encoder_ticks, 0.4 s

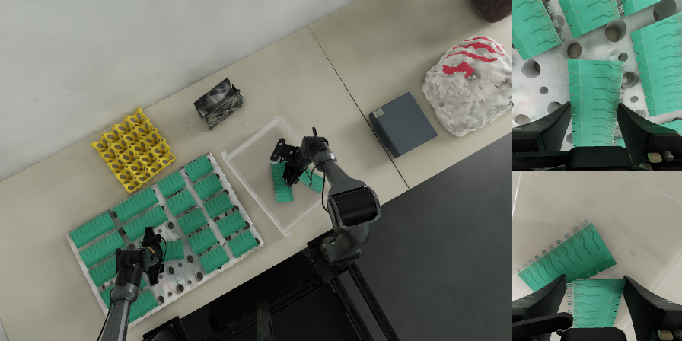R joints -13 107 -53 19 46 -63, 285 -314 27, -4 22 -97, 58 -79 -20, 73. L joints -23 96 -50 0 48 -93, 252 189 74, 0 0 -100, 94 -35 0, 59. Camera 194 -121 1111, 13 -8 -99, -48 -88 0
1903,3270,1449,2265,2569,1332,73,1783,3143,1478,2051,2598,990,59

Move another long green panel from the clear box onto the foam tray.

1903,3270,1449,2265,2571,1332,74,1812,3185,1457,2066,2548,744,18
